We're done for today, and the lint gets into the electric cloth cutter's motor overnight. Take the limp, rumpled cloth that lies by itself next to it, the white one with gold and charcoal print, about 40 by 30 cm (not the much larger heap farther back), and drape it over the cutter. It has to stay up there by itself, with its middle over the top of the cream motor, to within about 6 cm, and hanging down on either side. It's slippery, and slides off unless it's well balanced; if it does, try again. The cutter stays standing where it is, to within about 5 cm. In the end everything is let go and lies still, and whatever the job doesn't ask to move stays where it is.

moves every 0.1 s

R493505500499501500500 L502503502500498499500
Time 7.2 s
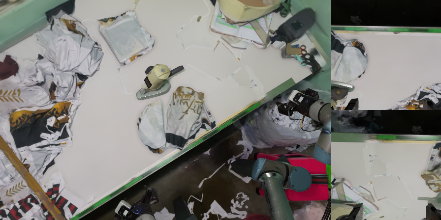C582 R623776304476587543415502448088 L469776209474586543415500448088

R485511500498503500500 L505506505499497498500
R465525501495507499494 L512515511498492496494
R448539501493510499494 L518523517496488494494
R432551502491514499490 L523531522495484492490
R420559502490516499490 L527535526494482491490
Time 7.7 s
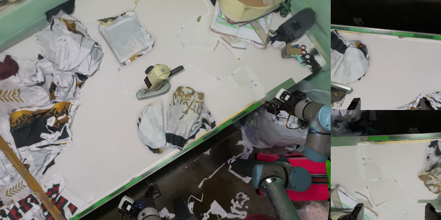C582 R612784305479589540411500455084 L473781212474589538420503440082

R414563501489517499488 L529538528494480490490
R410565500489518499492 L530539529494479490492
R408567500489518498489 L530540529494479490490
R407567500489518498491 L529541529494479490491
R407568500489518498488 L527542529493479490490
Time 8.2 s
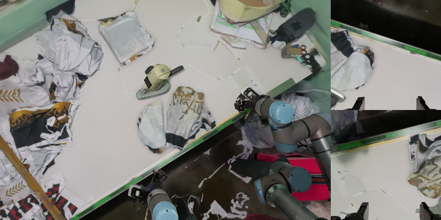C582 R589801306486594533405496470074 L481791220476593529433506426073

R407567501489518498491 L525543529493479489491
R412570505489518498489 L523546530493478489491
R417572508488518498491 L521549531493478489492
R430569511488518499494 L517561538494478489495
R441565514488518499500 L514574544494478489500
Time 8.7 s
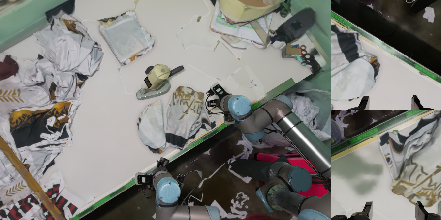C582 R561824308494597522400496491062 L488807230483597516455506411061

R453561516489518499500 L506585549494479489500
R461558518489518499500 L499593551494479490500
R466557521489518499500 L493597551494479490500
R470557523489518498500 L489599551494479490500
R473555523489517498500 L487596549494480490500
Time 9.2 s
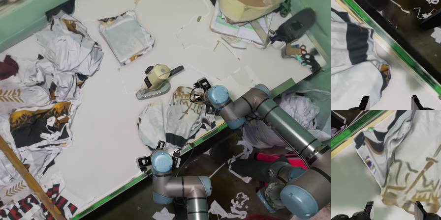C582 R549842314498599511401497510060 L489834245491599506476504403060

R476553522489516498500 L487592547495481491500
R479547519491514499500 L488580542496484492500
R483541517492512499500 L489570537496486493500
R487531514494509500500 L492553528497489495500
R491523511495507500500 L494539521498492496500
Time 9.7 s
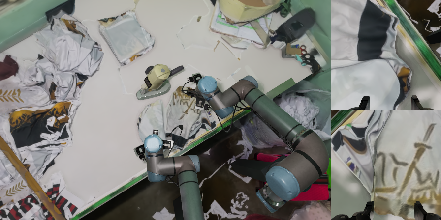C582 R544854319500600503403500523060 L486856256498600501491501400060

R494515507497504500500 L496525514499495497500
R496509504498503500500 L497514508500497498500
R498505502 L498507505
R499502501 L499503503
L499501502
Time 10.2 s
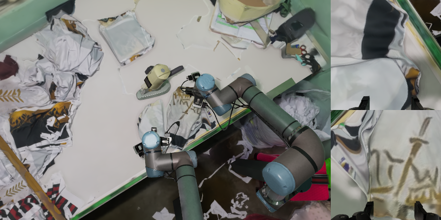C582 R542858320500600500404500527060 L485862260500600500495500400060

hold
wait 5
R499509501 L499509501
R497518502 L497518503
R496525503 L496526503
R496531503 L495531503
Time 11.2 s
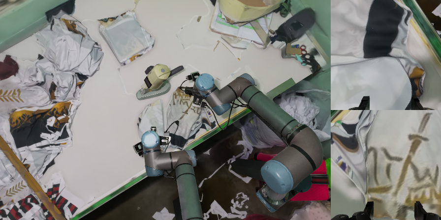C582 R542861321500600500404500527060 L484865261500600501496501400060

R497529502 L496529502
R498525501 L497526501
R499519499 L498520500
R499515499 L499515499
R499510498500500500460 L500510499499500500460
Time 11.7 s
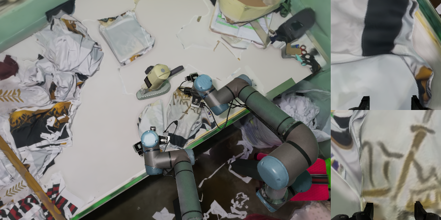C582 R541868322500600500404500527060 L483872261500600501496501400060

R499506498500500500460 L500506499499500500460
R500504498500500500460 L500503499499500500460
R500503498 L500502499
R500503498500500500460 L500503498499500500460
R500502498500500500461 L500502497499500500466
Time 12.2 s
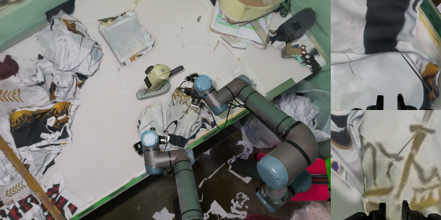C582 R541868322500600500404500528023 L483872262500600500496500400021

R500502498500500500475 L501502499499500500479
R500502498500500500480 L501501499499500500479
R500502498500500499483 L501499498499500500488
R500501498500500499490 L501499498500500500490
R500501498500500499490 L501499498500500500490
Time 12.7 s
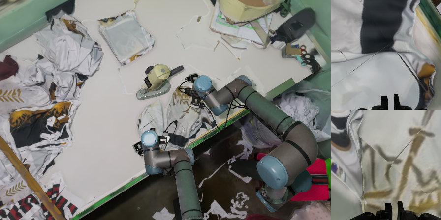C582 R541869322500600500404500528010 L483873261500600500496500400010

R500501499500500500490 L501499499500500500490
hold
hold
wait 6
R500496499 L500495500
R500493499 L500491501
